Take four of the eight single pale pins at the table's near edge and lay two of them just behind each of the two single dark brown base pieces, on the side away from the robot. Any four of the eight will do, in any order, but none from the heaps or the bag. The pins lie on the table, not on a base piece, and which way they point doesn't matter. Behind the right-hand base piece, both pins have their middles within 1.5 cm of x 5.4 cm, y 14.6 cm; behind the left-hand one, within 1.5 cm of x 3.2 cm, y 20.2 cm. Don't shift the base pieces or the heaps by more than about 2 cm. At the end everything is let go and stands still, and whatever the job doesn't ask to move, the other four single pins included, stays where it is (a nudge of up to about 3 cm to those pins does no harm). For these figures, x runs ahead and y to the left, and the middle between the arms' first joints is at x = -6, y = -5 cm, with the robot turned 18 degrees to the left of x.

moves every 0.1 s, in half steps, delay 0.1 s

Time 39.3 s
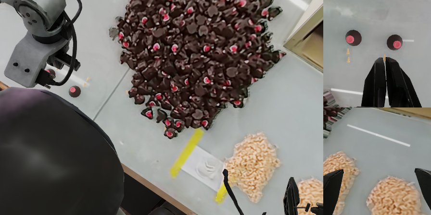C581 R561654244515560579597505477082e515640194 L453668296488596476412501548003e424599297

L494510506501502502498
L494510506
L494512506
L496512505
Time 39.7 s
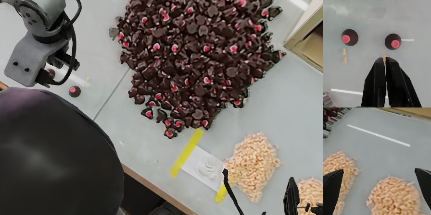C581 R561654244515560579597505477082e515640194 L453669296488596477413500549003e424599297

L495510503
L495510503
L495510503
L496512505
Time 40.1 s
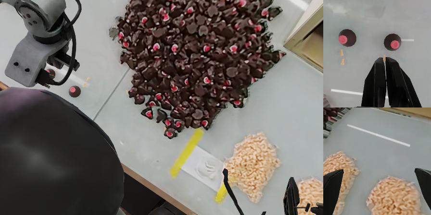C581 R561654244515560579597505477082e515640194 L452670296488596477413500549003e425600297

L496512505
L495512503
L497508502
L497504502
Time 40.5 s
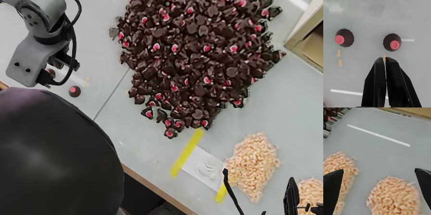C581 R561654244515560579597505477082e515640194 L452672297488596477413500549003e425601297

L498504504
L497504502
L497504502501500502517
L498502501501500502517
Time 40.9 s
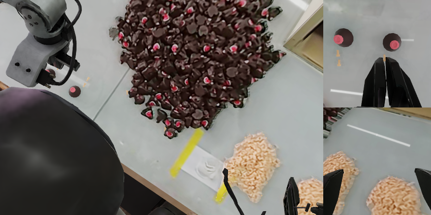C581 R561654244515560579597505477082e515640194 L452672297487596477413500549004e425601297

L498502501501500502512
hold
hold
hold
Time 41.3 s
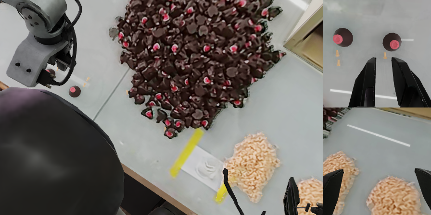C581 R561654244515560579597505477082e515640194 L452672297487597477413500549018e425601297

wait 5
L500488500503514493500
L501478502506526487500
L511466498507536481500
L520462494509538480500
L528470492510534482500
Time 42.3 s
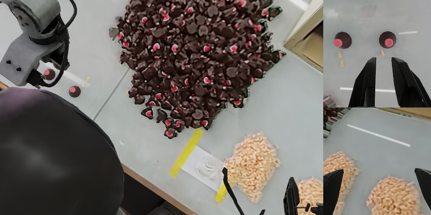C581 R561654244515560579597505477082e515640194 L452669297490598482420503560018e423599296

L531480490508530483500
L533486489508528486500
L536490489508526486500
L537494488508526486500
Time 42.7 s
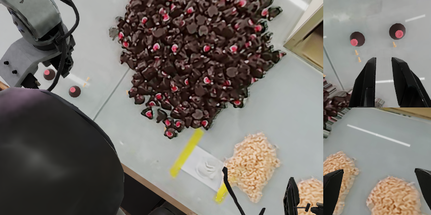C581 R561654244515560579597505477082e515640194 L457666295496599488432507573018e423598296

L539496490508524486500
L527496495505516490500
L526496493505516490500
L531496492506520487500
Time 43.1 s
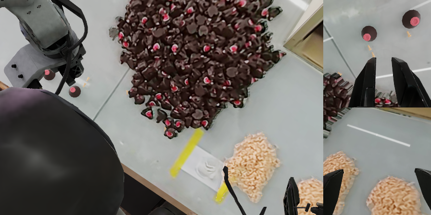C581 R561654244515560579597505477082e515640194 L462666293501600491442508581018e424598297

L537496488508524486500
L526496493505516490500
L525496491504516491500
L530496491504520488500
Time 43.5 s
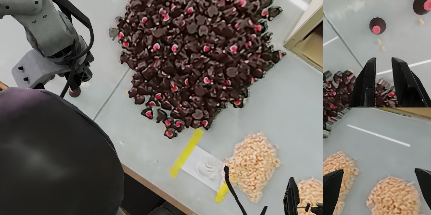C581 R561654244515560579597505477082e515640194 L466665292506600493452509588018e426599298

L535498488506524487500
L526496493505516490500
L523498492505516490500
L525498491505518490500
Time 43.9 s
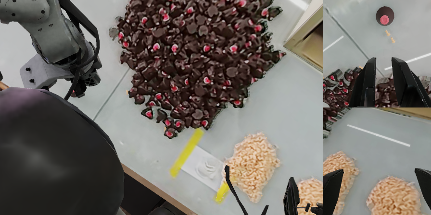C581 R561654244515560579597505477082e515640194 L470665290510599495463509592018e428600299

L529498489505520490500
L528498492505518490500e509516504
L525498494505516490500e507516503
L526498496505516490500
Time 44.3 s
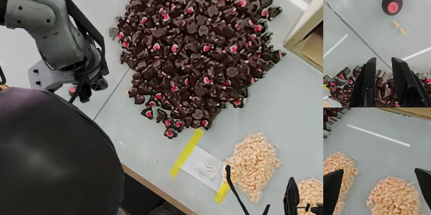C581 R561654244515560579597505477082e515640194 L474666288515599495473509596018e430602299

L525496498507516489500
L520498494504514491500
L516498495505514492500
L514498496503512493500
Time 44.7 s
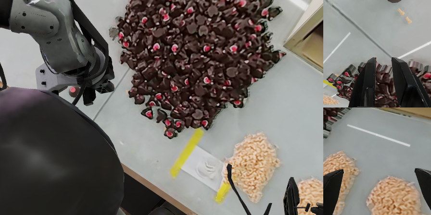C581 R561654244515560579597505477082e515640194 L478666287519598497481507598018e431603300

L513500494503512493500
L512500497503512493500
L513500494505512492500
L512500497505512492500
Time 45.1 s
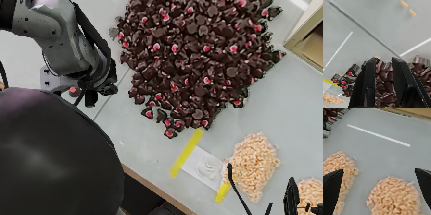C581 R561654244515560579597505477082e515640194 L479667286522598497487506599018e432604300

L511500495503512493500
L512498497503510493500
L512498497503510493500
L510498496503510493500
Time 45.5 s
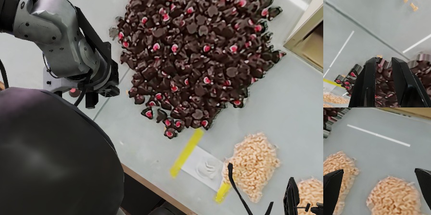C581 R561654244515560579597505477082e515640194 L480667286524597497493505600018e432605300

L511498498503512493500
L511498498505514492500
L511500498505514492500
L511500495504516491500
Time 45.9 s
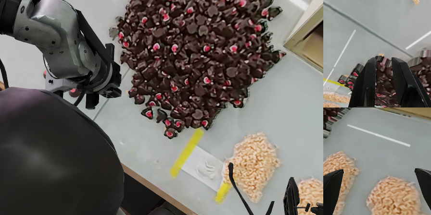C581 R561654244515560579597505477082e515640194 L482668285527596497499503600018e432606300

L511498495504516491500
L511498498505512492500
L507496500504506495500
L506496501
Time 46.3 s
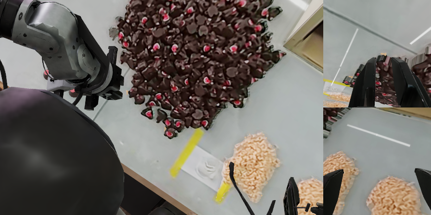C581 R561654244515560579597505477082e515640194 L482668285530595496507502600018e432606300

L504496500
L504496500
L504496500
L504496500
L503498501
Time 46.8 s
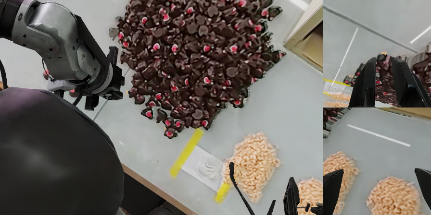C581 R561654244515560579597505477082e515640194 L483668285530595497507501600018e432606300

hold
hold
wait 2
L502502499499500498494
L503504501499500498494
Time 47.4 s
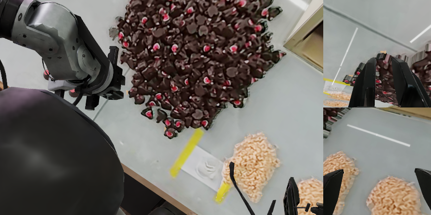C581 R561654244515560579597505477082e515640194 L483668285531595497508501600017e432606300

L501508502
L501508502
L499510503
L499508503
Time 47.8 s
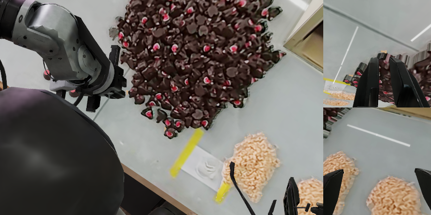C581 R561654244515560579597505477082e515640194 L484669285532595496508501600013e432607300

L498510504
L498512501
L497512502
L497512499
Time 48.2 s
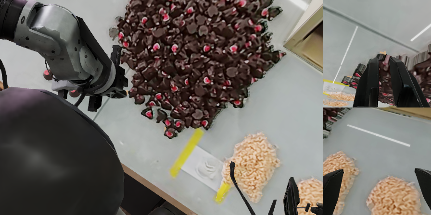C581 R561654244515560579597505477082e515640194 L484670285533594496508501600013e432607300

L497512502
L498512501
L497510502
L496510500
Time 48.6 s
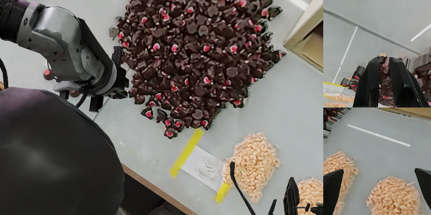C581 R561654244515560579597505477082e515640194 L485671285533594496508501600013e433608300

L496510500
L496510500
L496510500
L494512502
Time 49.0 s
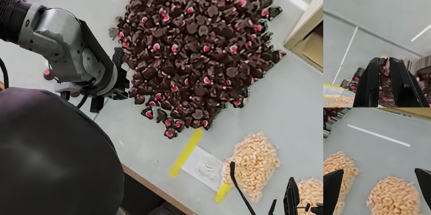C581 R561654244515560579597505477082e515640194 L485672285533594496508501600013e433609300

L496512500
L496510500
L500500500500500500500
L500500500
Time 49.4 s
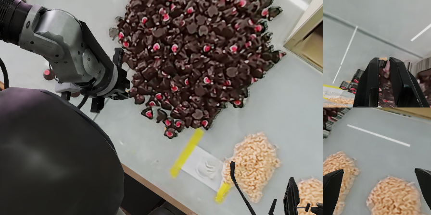C581 R561654244515560579597505477082e515640194 L485672285533594496508501600013e433609300

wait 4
L496502500
L493502500
L493500500
L494500499
L496502498
hold
